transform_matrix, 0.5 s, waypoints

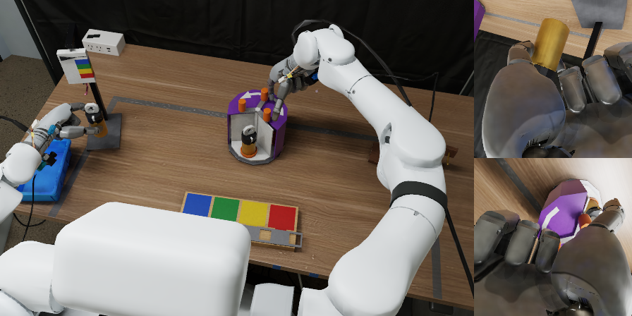R 653 -76 195, -32 1 -95, -94 -16 31, 93, tips -35 -103 244, -33 -217 244, -3 -139 141, 17 -141 135, 35 -148 125. L 550 417 149, 41 -58 -71, 80 59 -2, 37, tips -62 142 224, -62 193 226, -30 149 127, -9 151 124, 10 157 116. Camera -168 -104 1093, 58 10 -81, 17 -98 0
right matrix: 0.149 -0.936 -0.317 0.653 -0.987 -0.160 0.008 -0.076 -0.058 0.312 -0.948 0.195; gripper: 0.093; thumb: -0.035 -0.103 0.244; index: -0.033 -0.217 0.244; middle: -0.003 -0.139 0.141; ring: 0.017 -0.141 0.135; little: 0.035 -0.148 0.125
left matrix: -0.434 0.804 0.406 0.550 0.562 0.594 -0.575 0.417 -0.704 -0.021 -0.710 0.149; gripper: 0.037; thumb: -0.062 0.142 0.224; index: -0.062 0.193 0.226; middle: -0.030 0.149 0.127; ring: -0.009 0.151 0.124; little: 0.010 0.157 0.116

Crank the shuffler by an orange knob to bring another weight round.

right matrix: 0.151 -0.937 -0.315 0.656 -0.987 -0.161 0.009 -0.073 -0.059 0.310 -0.949 0.198; gripper: 0.095
left matrix: -0.480 0.750 0.456 0.514 0.520 0.661 -0.541 0.364 -0.707 -0.023 -0.707 0.135; gripper: 0.000
